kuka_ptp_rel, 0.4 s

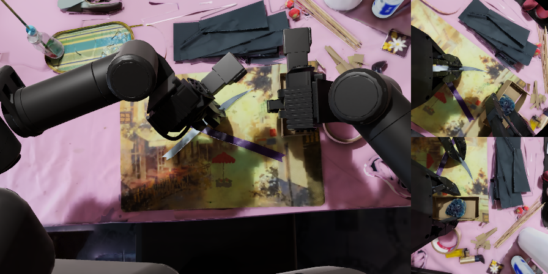R joints -7 -54 31 -111 -110 52 -62, 309 -263 34, 15 1 -99, 4 -100 0, 68. L joints -46 10 -78 -84 97 66 56, 303 -84 18, 13 -15 -98, -77 -64 0, 15. Camera 151 -204 847, 11 17 -98, 1 -99 -17

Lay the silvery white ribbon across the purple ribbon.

R: GRIP(57.1)
L: PTP_REL {A1 -0.16, A2 0.22, A3 0.29, A4 -0.70, A5 1.48, A6 0.42, A7 1.32}
L: GRIP(10.3)
